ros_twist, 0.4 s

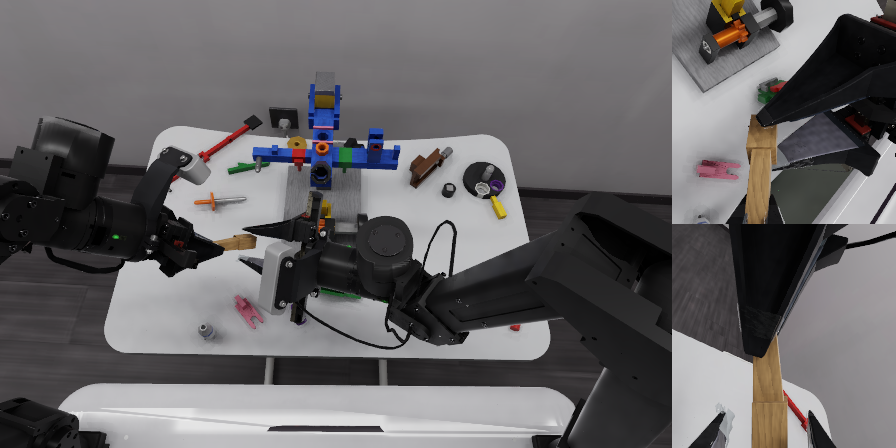R 247 97 190, 28 95 -12, 73 -13 67, 37. L 231 139 213, 20 -64 -74, -57 -69 45, 10. Camera 0 -1 700, 48 -2 -88, 1 -100 3

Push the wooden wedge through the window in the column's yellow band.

right_twist: {linear: {x: -0.021, y: -0.070, z: 0.007}, angular: {x: 0.00, y: 0.00, z: 0.00}}
right_gripper: {position: 0.037}
left_twist: {linear: {x: 0.000, y: 0.000, z: 0.000}, angular: {x: 0.00, y: 0.00, z: 0.00}}
left_gripper: {position: 0.000}
